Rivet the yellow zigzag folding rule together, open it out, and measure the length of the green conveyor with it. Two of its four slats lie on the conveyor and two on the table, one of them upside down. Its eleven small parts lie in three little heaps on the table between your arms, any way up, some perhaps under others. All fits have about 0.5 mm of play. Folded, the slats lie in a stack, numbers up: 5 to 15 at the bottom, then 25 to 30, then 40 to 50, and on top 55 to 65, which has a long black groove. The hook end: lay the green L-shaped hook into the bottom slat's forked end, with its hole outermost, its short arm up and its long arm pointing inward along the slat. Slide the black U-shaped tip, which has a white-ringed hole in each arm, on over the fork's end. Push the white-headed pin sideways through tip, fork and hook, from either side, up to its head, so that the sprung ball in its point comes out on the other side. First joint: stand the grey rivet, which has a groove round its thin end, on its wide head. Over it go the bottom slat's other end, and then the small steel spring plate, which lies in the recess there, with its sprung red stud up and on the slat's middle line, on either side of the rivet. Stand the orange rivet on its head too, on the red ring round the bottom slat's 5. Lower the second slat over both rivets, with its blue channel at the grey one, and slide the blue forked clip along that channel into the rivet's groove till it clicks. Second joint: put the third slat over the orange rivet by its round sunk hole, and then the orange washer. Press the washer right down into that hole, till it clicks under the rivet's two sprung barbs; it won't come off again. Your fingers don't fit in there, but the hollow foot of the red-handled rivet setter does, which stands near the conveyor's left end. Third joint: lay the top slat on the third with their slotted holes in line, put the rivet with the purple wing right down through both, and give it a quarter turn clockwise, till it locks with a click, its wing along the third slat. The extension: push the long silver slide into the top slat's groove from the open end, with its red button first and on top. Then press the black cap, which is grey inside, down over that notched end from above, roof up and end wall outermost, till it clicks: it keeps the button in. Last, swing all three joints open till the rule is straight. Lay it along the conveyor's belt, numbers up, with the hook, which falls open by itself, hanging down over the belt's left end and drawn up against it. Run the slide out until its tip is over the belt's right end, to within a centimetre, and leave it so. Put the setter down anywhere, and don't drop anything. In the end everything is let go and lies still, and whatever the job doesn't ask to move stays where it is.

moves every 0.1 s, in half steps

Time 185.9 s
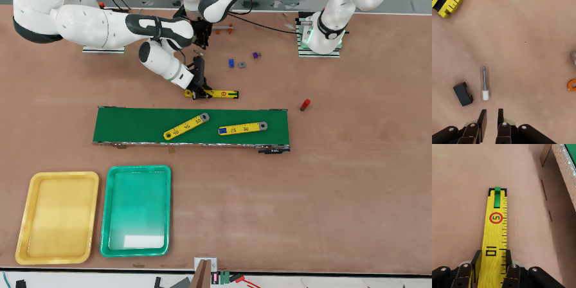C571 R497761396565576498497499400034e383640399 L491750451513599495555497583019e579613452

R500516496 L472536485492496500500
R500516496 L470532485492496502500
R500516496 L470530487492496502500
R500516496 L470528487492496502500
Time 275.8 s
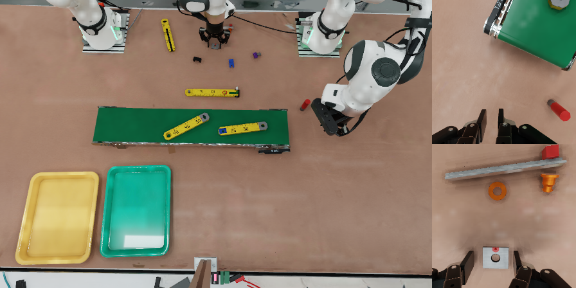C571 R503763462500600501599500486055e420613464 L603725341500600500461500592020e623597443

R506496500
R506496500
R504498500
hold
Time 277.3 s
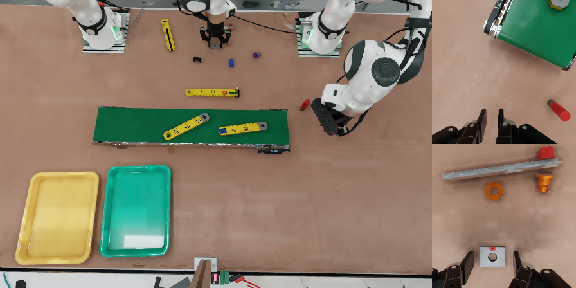C571 R504762462500600501599500486055e420613464 L603725341500600500461500592020e623597443

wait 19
R498498500
hold
hold
hold
hold
hold
hold
hold
hold
hold
R498500500500502500460
R498500500500502500460
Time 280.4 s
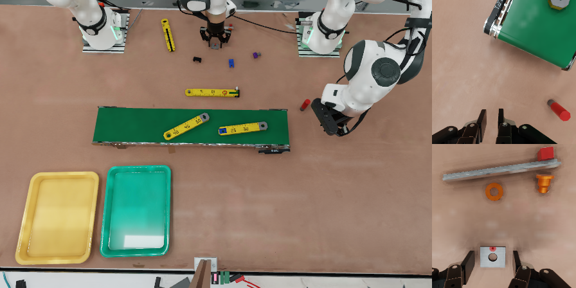C571 R504762462500600501599500486053e420613464 L603725341500600500461500592020e623597443

R498500500500500500460
R498500500500500500464
R498500500500500500466
R498500500500500500466
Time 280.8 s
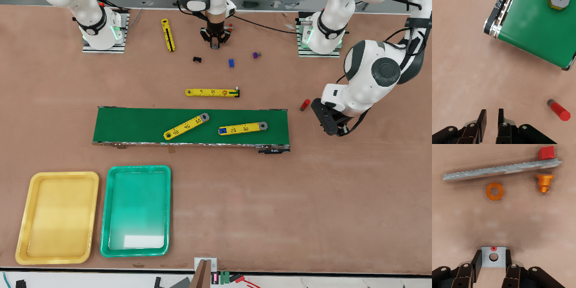C571 R503762462500600501599500486034e419613464 L603725341500600500461500592020e623597443

R500500500500500500466
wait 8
R500480500
R500462498
R488438480500514500490
R475422462500526500490
R461432443502538500490
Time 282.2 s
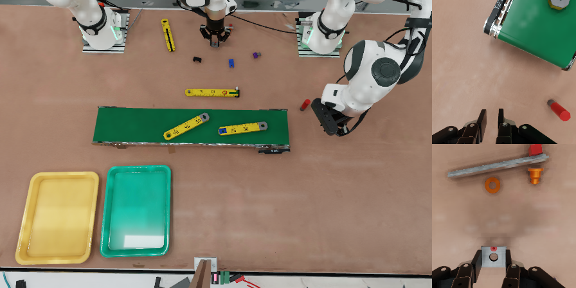C571 R503754458500600499598500479034e415610464 L603725341500600500461500592020e623597443

R451450433504546498490
R445470429504552498490
R445486427504554500490
R447492427504554500490
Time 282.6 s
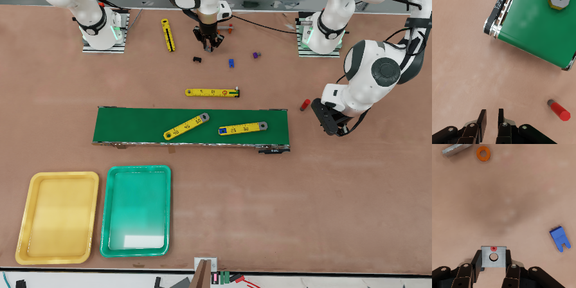C571 R495749446500600499589499455034e407605463 L603725341500600500461500592020e623597443

R453492429504554498490
R455490429504554498490
R455488429504554496490
R457488429504554496490
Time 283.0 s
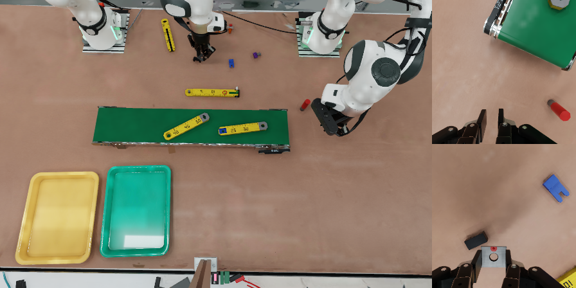C571 R487748434499600499574500432034e404603460 L603725341500600500461500592020e623597443

R457488429504554496490
R457486429504556496490
R459486427504556496490
R459486427504554496490
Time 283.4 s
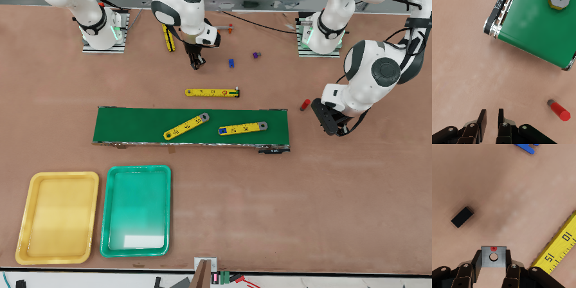C571 R480747423500600499555499416034e400602458 L603725341500600500461500592020e623597443

R457486427502554496490
R457486427502554496490
R457486429504554496490
R459488429504554496490
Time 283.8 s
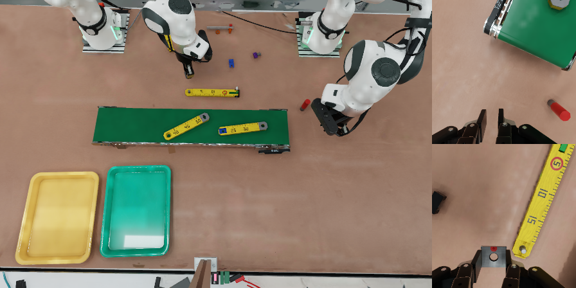C571 R472745410500600499527499404034e397601456 L603725341500600500461500592020e623597443

R463488435504550496490
R473490452504538498490
R479500462504532498490
R485506470502526498490
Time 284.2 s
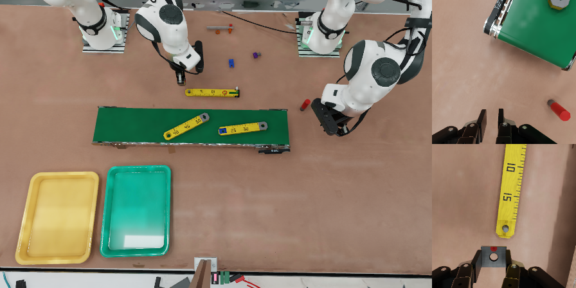C571 R466744401500600499507499400034e395600454 L603725341500600500461500592020e623597443

R490512474502524498490
R496520480502516498490
R502526486502510498490
R506530490502506498490
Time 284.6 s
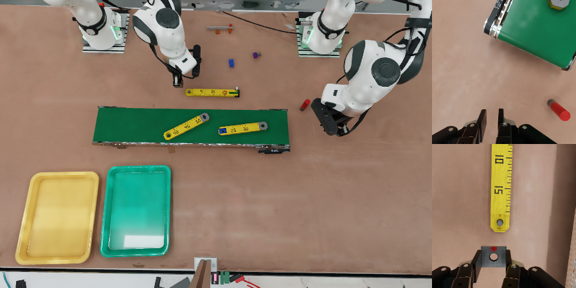C571 R464745400500600500500500400034e395601454 L603725341500600500461500592020e623597443

R510534490
R512534488
R514536488
R514536488
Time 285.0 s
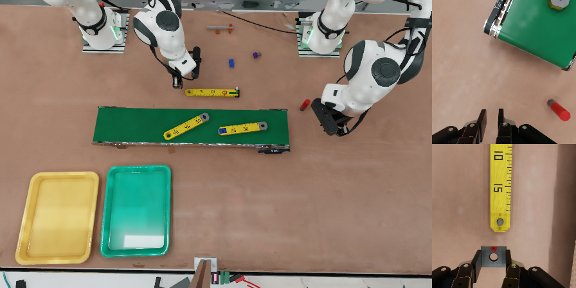C571 R463747400500600500498500400034e396601453 L603725341500600500461500592020e623597443

R514532488
R516526488
R516522488
R516518490e516510482
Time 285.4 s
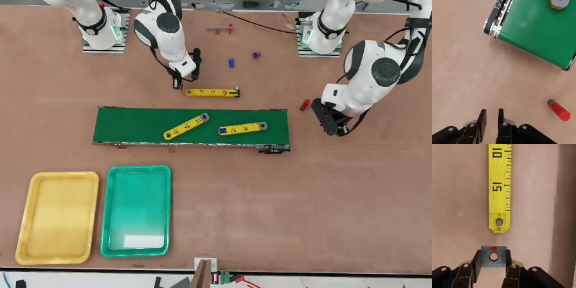C571 R463749400499600500498500400034e398602453 L603725341500600500461500592020e623597443

R518518490e514510482
R516516488
R512516486
R510512488
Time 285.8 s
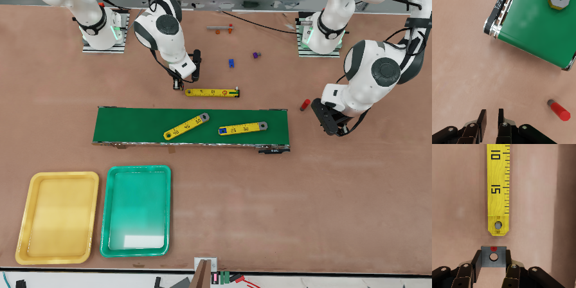C571 R464750399501600500497500400034e398602451 L603725341500600500461500592020e623597443

R510506492
R510502496
R506498498
hold
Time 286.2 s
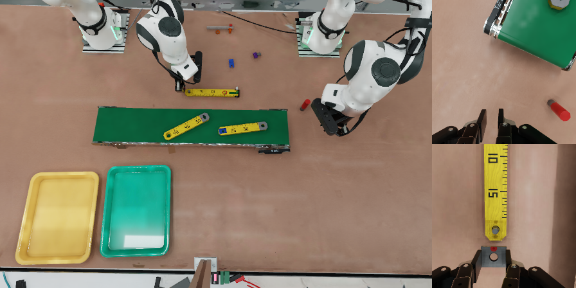C571 R466751398501600500498500400034e400603450 L603725341500600500461500592020e623597443

R498496500
R496496500
R496498502
R496498502
R496498504
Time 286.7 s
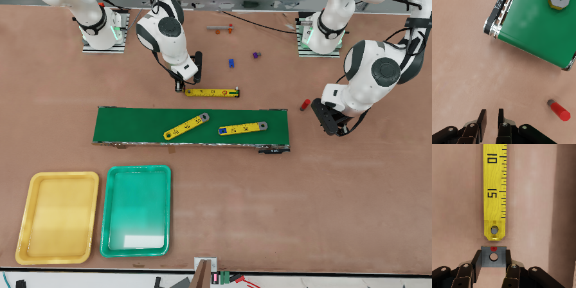C571 R465751398501600500498500400034e400603450 L603725341500600500461500592020e623597443

R498498504
R498498504
R498498504
R496498504
R496498502
R498496502
R498496502
R498496502
R498496502
R498496502
R498496502
R518498502
R532498501
R542498501
R544500499
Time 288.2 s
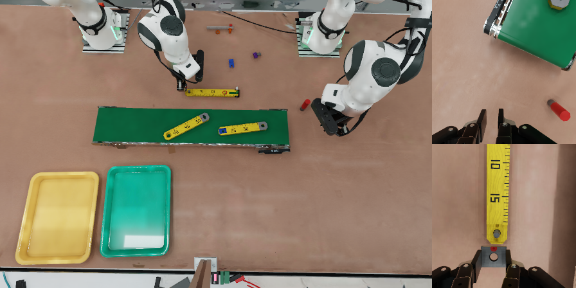C571 R468750399501600500499500400034e400603450 L603725341500600500461500592020e623597443

R538514497
R530524497
R524532496
R520538496
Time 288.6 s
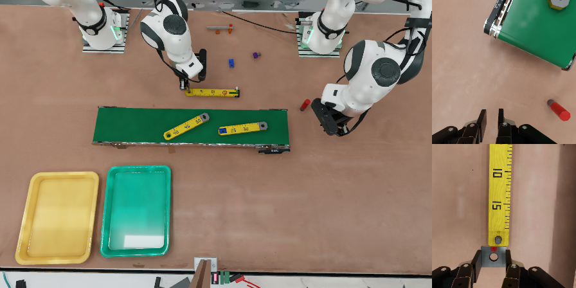C571 R470750399502600501500501400034e401604450 L603725341500600500461500592020e623597443

R518540494
R518540494
R520536492
R520532490
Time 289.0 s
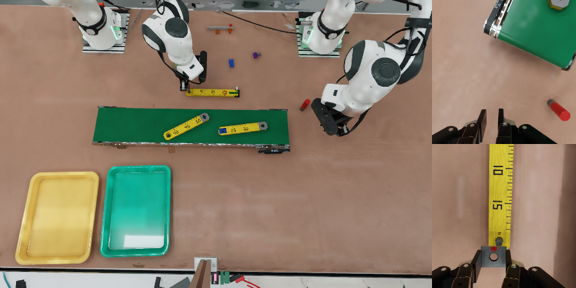C571 R470753400501600501499501400034e403605450 L603725341500600500461500592020e623597443

R520528490
R520526490
R520524492
R520522492
R520522492
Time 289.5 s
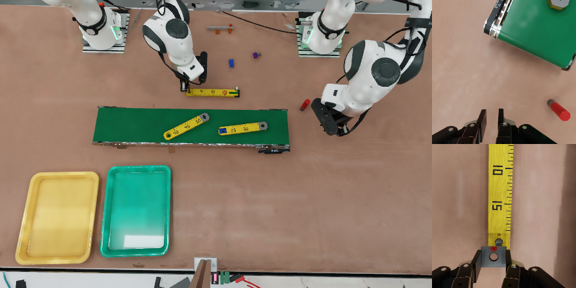C571 R470753399501600501499501400034e404606449 L603725341500600500461500592020e623597443

R520522490
R516522492
R512518494
R506510498
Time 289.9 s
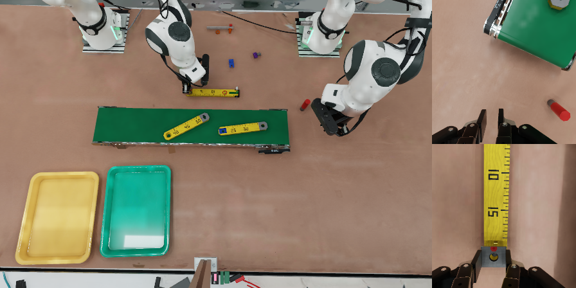C571 R472756398501600500499500400034e406607448 L603725341500600500461500592020e623597443

hold
R500494500
R498490502
R496492502
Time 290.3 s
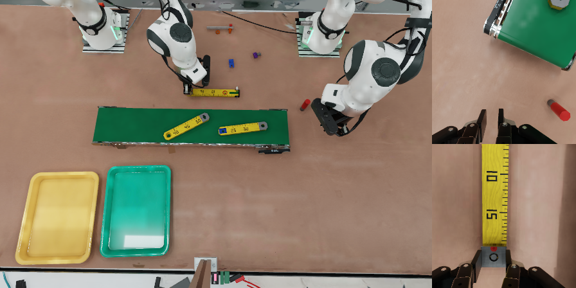C571 R473757398501600500498500400034e407608448 L603725341500600500461500592020e623597443

R496492502
R496492502
R496492502
R494492502
R494492502
R494494502
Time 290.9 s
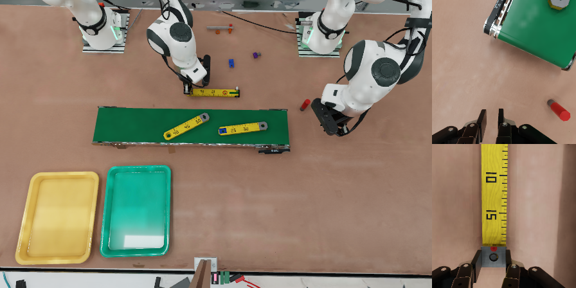C571 R473756398501600500498500400034e407608448 L603725341500600500461500592020e623597443

R492496504
R492498504
R490500504
R492500504
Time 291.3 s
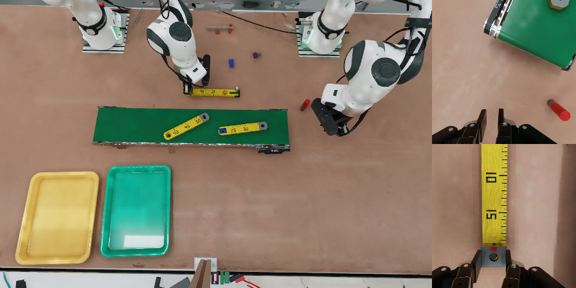C571 R473756398501600500498500400034e407608448 L603725341500600500461500592020e623597443

R494500504
hold
hold
hold
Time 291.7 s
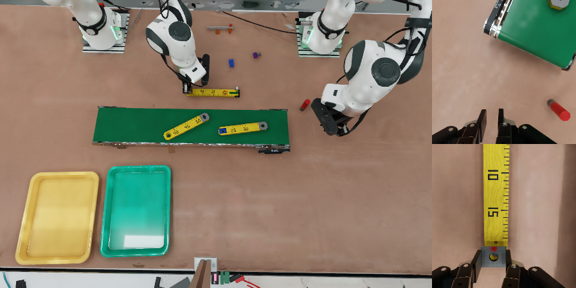C571 R473756398501600500498500400034e406607448 L603725341500600500461500592020e623597443

hold
hold
R502502498
R502502496
R502502496
R502502496
R502502496
R502502496
R502502496
R502502498
R502502498
R502502498
R502502498
R502502498
R502502498
R502502498
R502502498
R502502498
R502502498
R502502498
R502502498
R502502498
R502502498
R502502498
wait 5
R502506498
R502510498
R500510498
R500506500
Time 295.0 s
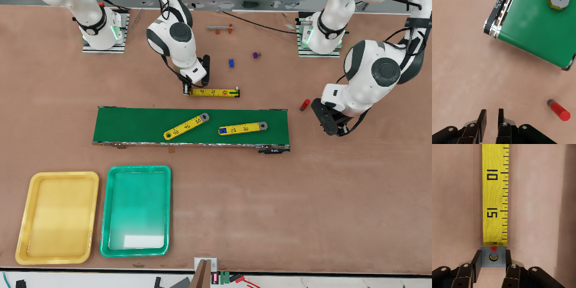C571 R473757398500600500498500400034e407608448 L603725341500600500461500592020e623597443

R502504500
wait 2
R502504500
R500506500
R500508500
R500510500
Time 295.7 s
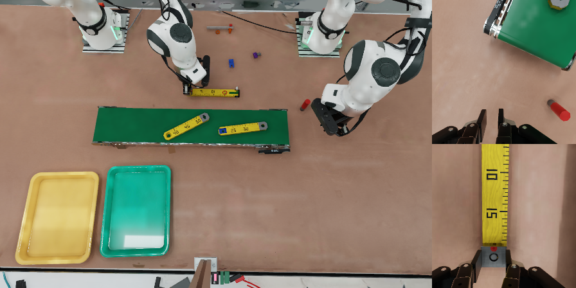C571 R472758398500600500498500400034e408608448 L603725341500600500461500592020e623597443

R502508500
R502506500
R502504500
hold
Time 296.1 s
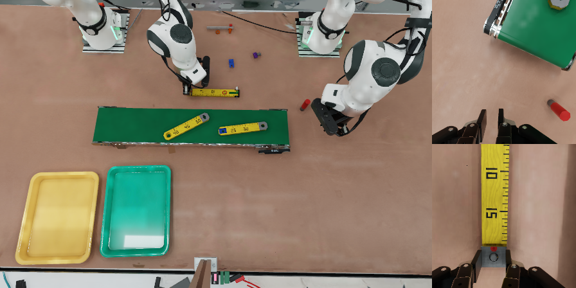C571 R472758398500600500498500400034e408609448 L603725341500600500461500592020e623597443

hold
hold
hold
hold
